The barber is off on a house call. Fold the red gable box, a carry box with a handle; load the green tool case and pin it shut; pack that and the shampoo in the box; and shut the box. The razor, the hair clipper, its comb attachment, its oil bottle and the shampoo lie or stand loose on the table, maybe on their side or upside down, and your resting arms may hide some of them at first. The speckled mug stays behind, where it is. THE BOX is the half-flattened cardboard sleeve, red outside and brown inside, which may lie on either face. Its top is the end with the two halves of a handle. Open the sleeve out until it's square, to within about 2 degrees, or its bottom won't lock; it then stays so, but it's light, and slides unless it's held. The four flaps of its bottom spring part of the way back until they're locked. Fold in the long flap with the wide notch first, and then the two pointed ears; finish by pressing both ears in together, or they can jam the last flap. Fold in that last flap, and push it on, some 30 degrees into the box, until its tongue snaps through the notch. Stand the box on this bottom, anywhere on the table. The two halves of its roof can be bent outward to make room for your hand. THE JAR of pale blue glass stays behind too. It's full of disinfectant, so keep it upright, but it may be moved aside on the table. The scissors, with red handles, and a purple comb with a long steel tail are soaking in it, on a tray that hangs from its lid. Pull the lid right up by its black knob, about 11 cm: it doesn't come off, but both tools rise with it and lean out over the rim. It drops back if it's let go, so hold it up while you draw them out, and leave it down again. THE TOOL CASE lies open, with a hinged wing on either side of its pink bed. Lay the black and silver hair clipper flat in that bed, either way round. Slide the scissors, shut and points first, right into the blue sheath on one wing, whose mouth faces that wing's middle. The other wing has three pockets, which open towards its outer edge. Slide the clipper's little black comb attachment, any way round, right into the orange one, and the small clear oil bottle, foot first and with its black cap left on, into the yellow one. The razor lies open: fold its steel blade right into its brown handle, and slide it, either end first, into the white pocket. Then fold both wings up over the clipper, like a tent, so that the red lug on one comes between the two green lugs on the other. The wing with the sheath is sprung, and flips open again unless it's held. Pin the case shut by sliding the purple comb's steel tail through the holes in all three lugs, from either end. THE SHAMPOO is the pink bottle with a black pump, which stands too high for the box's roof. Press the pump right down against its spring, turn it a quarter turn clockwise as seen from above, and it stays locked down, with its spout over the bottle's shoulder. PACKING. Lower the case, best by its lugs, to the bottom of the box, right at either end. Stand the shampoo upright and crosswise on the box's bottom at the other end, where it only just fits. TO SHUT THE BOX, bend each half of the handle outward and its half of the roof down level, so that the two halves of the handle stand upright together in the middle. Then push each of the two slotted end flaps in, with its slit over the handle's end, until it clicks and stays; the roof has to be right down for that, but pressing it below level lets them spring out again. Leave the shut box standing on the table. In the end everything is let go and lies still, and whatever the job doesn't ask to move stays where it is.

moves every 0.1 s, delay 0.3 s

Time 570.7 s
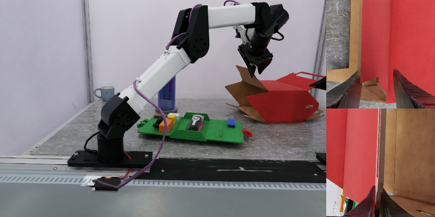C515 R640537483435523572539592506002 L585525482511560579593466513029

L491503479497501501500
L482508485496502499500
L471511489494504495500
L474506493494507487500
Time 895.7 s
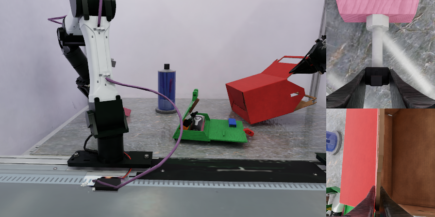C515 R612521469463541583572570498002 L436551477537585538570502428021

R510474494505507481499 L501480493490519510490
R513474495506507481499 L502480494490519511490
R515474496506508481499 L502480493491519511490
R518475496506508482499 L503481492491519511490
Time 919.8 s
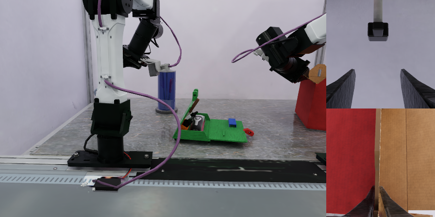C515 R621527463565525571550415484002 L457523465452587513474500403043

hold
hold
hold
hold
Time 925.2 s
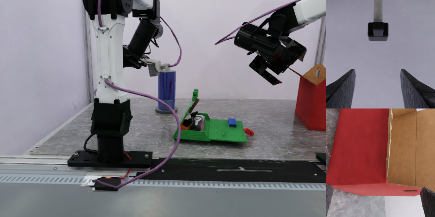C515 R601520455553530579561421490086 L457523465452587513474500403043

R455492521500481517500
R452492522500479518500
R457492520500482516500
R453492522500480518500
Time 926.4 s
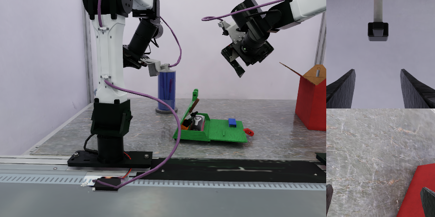C515 R572520470505544590581446522086 L457523465452587513474500403043

R453495525503480518500
R450494525504479519500
R454491523504481518500
R452492524505480518500
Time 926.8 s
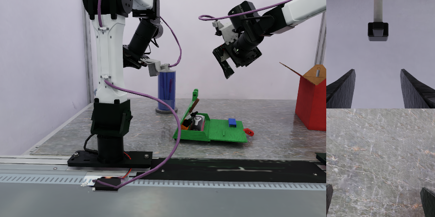C515 R561523475487545588583457534086 L457523465452587513474500403043

R450491524505479519500
R454488523506480519500
R453491523506480519500
R452491523506479520500
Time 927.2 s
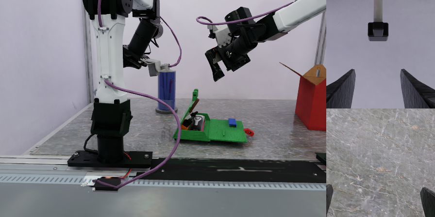C515 R551527481471544585583467546086 L457523465452587513474500403043

R455488521507480520500
R453489522506480521500
R452489522506479522500
R455485520507481521500
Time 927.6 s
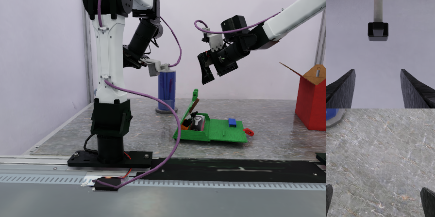C515 R542532486457542580580475555086 L457523465452587513474500403043

R455488520507480521500
R458488517507480520500
R458485518507480521500
R469482513507484517500
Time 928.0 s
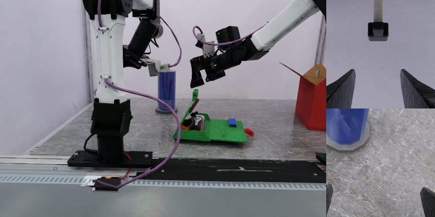C515 R532537492443537574575486565086 L457523465452587513474500403043

R474480509507485516500
R477477508508487515500
R477477509508487514500
R481482509507488512500
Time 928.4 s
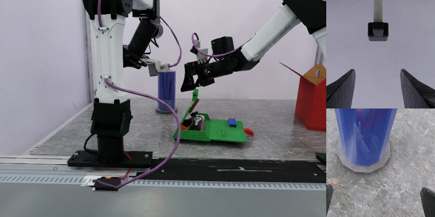C515 R522542496431530566568495573086 L457523465452587513474500403043

R485484507507489511500
R487483507507490510500
R488482506507490510500
R488481506507490510500
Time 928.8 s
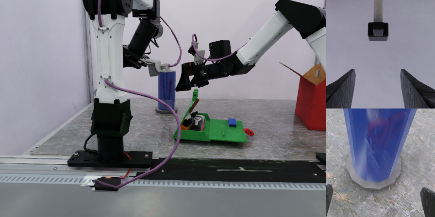C515 R517542498425524562563499577086 L457523465452587513474500403043

R489481506507491510500
R492481505507492509500
R494481504507493508500
R496480503507493507500
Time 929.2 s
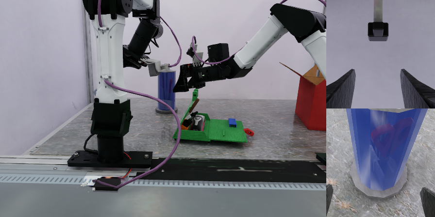C515 R514543499422521559561501580086 L457523465452587513474500403043

R497479504507494507500
R498480504507494506500
R498481504507494506500
R498483503506495505500
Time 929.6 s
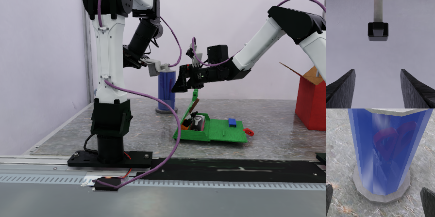C515 R514544500421520558560502580086 L457523465452587513474500403043

R497486501505496504500
R496491498504497502500
R497495497502498501500
R498499498
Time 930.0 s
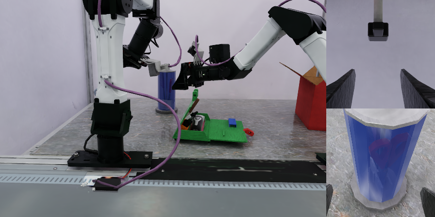C515 R514540501419514556557501582086 L457523465452587513474500403043

hold
R500502499
R500502499
R500502500
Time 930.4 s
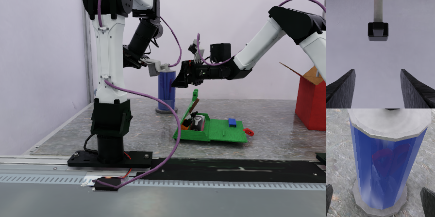C515 R513538501417512555555500583086 L457523465452587513474500403043

R501502500
R501502501
R501502500
R501502500
R501502500
R501502500
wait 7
R496504505
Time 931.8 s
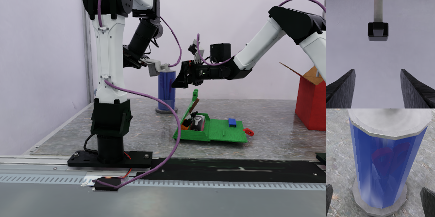C515 R513539501417513555556500583086 L457523465452587513474500403043

R492509511
R492509510
R494508507
R490506506
R482501511
R483500511
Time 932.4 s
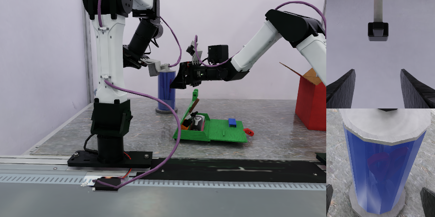C515 R512541503418513555556500583086 L457523465452587513474500403043

R482504509
R482508505
R479506505
R483505501
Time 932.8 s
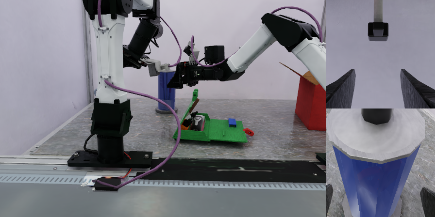C515 R509540508418512556557500582086 L457523465452587513474500403043

R486505500
R487504500
R486503502
R486504501
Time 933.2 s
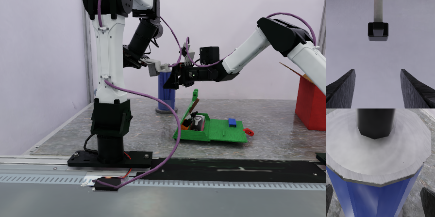C515 R505542510418512556556500583086 L457523465452587513474500403043

R486505500
R486505500
R488503499
R490502498
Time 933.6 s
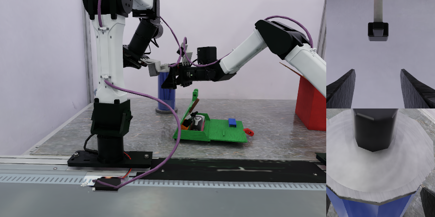C515 R502542512418512556557500582086 L457523465452587513474500403043

R493502496
R493502496
R493502496
R493502496500498501460
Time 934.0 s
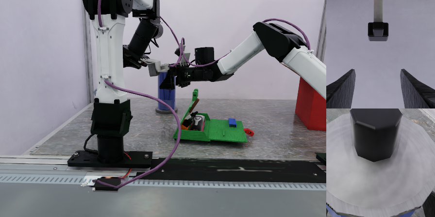C515 R501542513418513556557500582086 L457523465452587513474500403043

R494502496500499500460
R496501497500499500460
R498501499500499500460
R497501498500499500460
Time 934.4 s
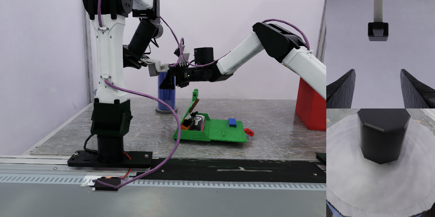C515 R500542512418513556556500583076 L457523465452587513474500403043

R498501498
R498501498
R498501498
R498501498
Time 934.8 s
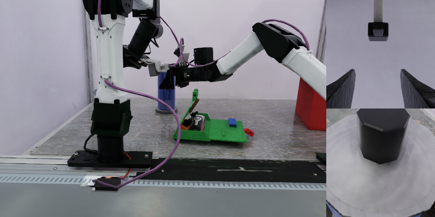C515 R500542512418513556556500583076 L457523465452587513474500403043

R498501498
R498501498
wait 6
R499495499
R499490499
R499484499
R500479499
R513480495500501501490
R527481491501502501490
R539481487501503501490
R549481485500504501490
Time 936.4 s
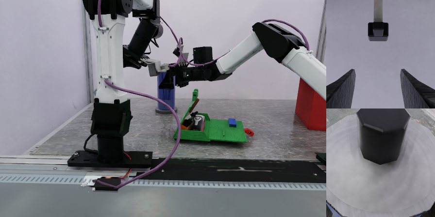C515 R500542512418514556557500582076 L457523465452587513474500403043

R554480489501504501490
R556480491501505501490
R560480496501506501490
R564480499502507502490
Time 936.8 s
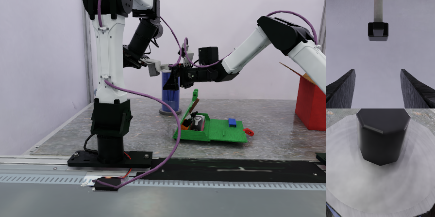C515 R505542506419514557557500582076 L457523465452587513474500403043

R566479501502508502490
R567479501502509502490
R568479501502510502490
R568479501502510502490
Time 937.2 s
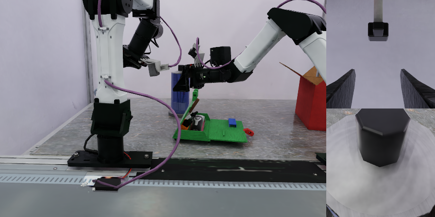C515 R517542499419515557558500582076 L457523465452587513474500403043

R568479501503510502490
R566479501503510503490
R554479504503509503490
R549478504503509503490
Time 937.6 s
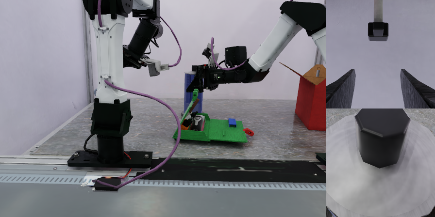C515 R529542495421516559560501580076 L457523465452587513474500403043

R546478504504509503490
R546478502504509503490
R544478503504508503490
R536478506504508503490
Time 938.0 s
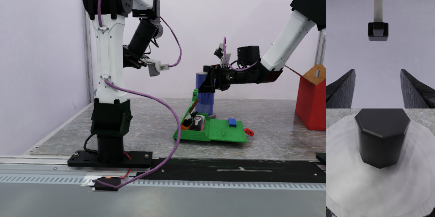C515 R540543493423517562563501578076 L457523465452587513474500403043

R529478508504507503490
R525478508504507504490
R525478508504507503490
R525480508504507503490
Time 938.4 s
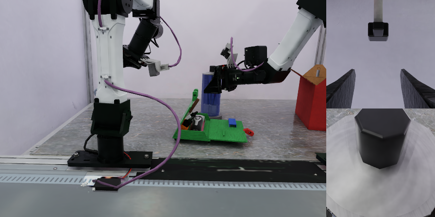C515 R545543491424517563564500577076 L457523465452587513474500403043

R525483508504507503490
R522486508504506503490
R518489509504506503490
R517491509504506503490
R517494509504505503490
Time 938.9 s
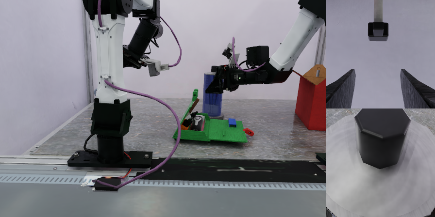C515 R546543491425517564565501576076 L457523465452587513474500403043

R517496509504505503490
R516499509504505503490
R516499509503505502490
R515498509503505502490
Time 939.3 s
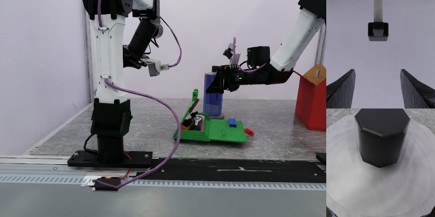C515 R547542491425516564565501576076 L457523465452587513474500403043

R515499509502505501490
R515499509502505501490
R515499509502505501490
R515499509502505501490
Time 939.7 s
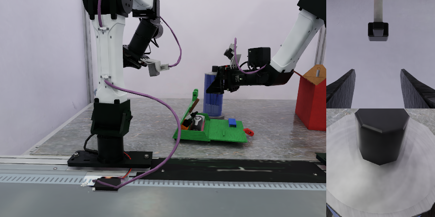C515 R547542491425514564565501576076 L457523465452587513474500403043

R515499509502505501490
R513499508502504501490
R509499507501504500490
R504499504
hold
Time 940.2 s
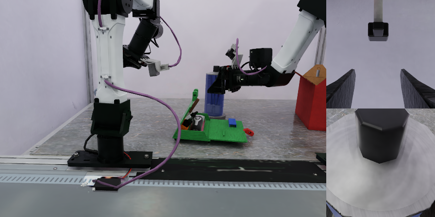C515 R550542492426513566567501574076 L457523465452587513474500403043

hold
hold
hold
R499499500500500500514
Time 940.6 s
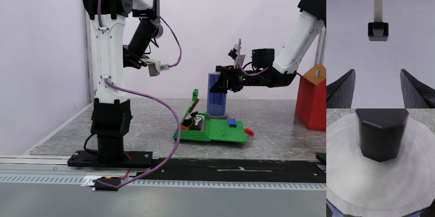C515 R551542493427512567568501573076 L457523465452587513474500403043

R499499500500500500511
R499499500500500500511
R496500497
R495500496
R495499496
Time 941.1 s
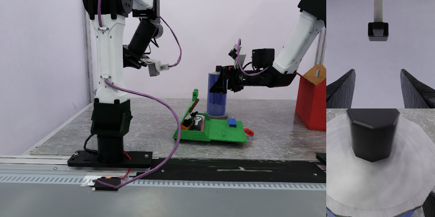C515 R552542494429512570570500571086 L457523465452587513474500403043

R496499496
R501497491
R507495487
R507496487
R506494489
R512488483
R522486474500498500500
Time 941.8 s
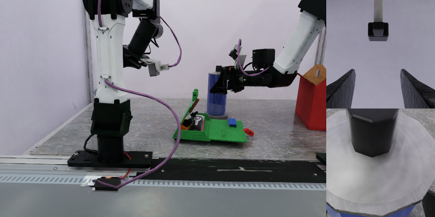C515 R553543493430513570570500571086 L457523465452587513474500403043

R530483467
R527477464497501498500
R521479462493503496500
R515485462488505493500
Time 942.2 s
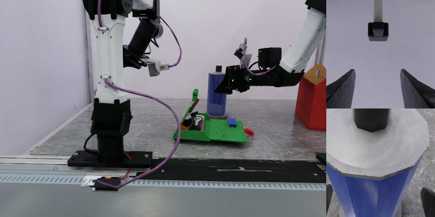C515 R560540488431513571572499570086 L457523465452587513474500403043

R514493465484507492500
R508504467480508490500
R505510470477509489500
R502506478477511488464
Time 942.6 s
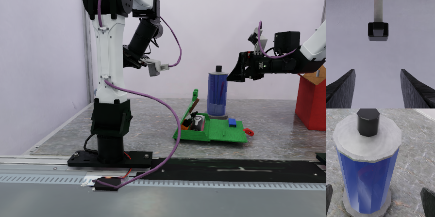C515 R566527481435511575575498566086 L457523465452587513474500403043

R500495485478513489464
R496489494479515490474
R492489499478516490500
R487491509477516489500
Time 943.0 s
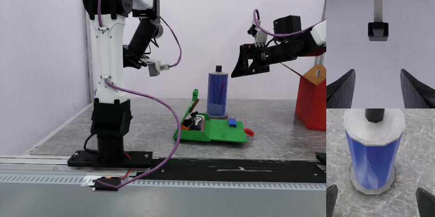C515 R567523475445530578582499558052 L457523465452587513474500403043

R483498516475517488500
R486508513477514489500
R492514504480511490500
R497516496484508493500
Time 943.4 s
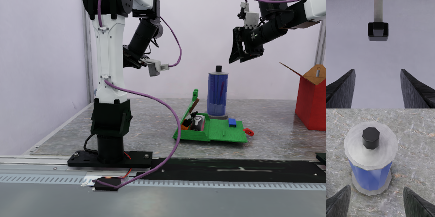C515 R561511481459542581589500546051 L457523465452587513474500403043

R497512494487506495500
R494507496490504497500
R492505497492503497500
R491504498492502498500
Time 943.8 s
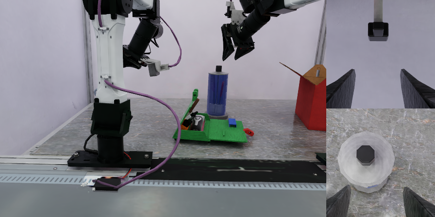C515 R560512485470555578593499537051 L457523465452587513474500403043

R490504498493502498500
R491506496493502499500
R493507494494501499500
R494508492494500499500
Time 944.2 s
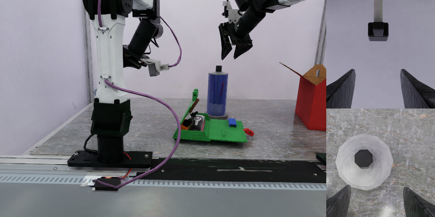C515 R559511486473558577594498534051 L457523465452587513474500403043

R494507493495500500500
R493505494496500500500
R493505494496500501500
R494505494497500500500
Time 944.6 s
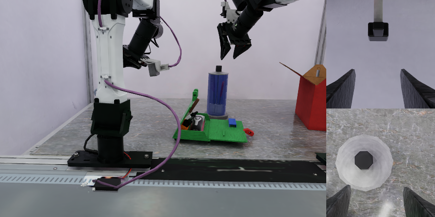C515 R558511487475560576594498533051 L457523465452587513474500403043

R496504496
R498502498
hold
hold
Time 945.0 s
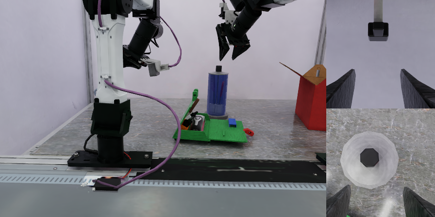C515 R557512485475562574594499533051 L457523465452587513474500403043

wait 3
R496506506
R491513511
R491512510
R490514513
R490510513502499502500
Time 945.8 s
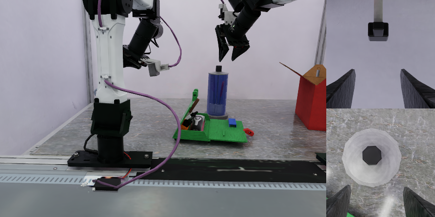C515 R556514486476564573595499533051 L457523465452587513474500403043

R490507514503499503500
R492505511503499503500
R493505510502499502500
R495505509
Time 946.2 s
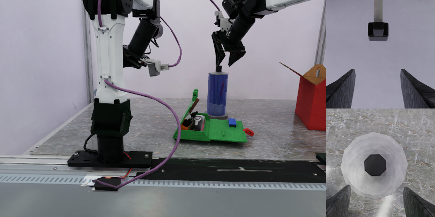C515 R554519489476565573595498533051 L457523465452587513474500403043

R495507510
R496508510
R496507510
R496505510
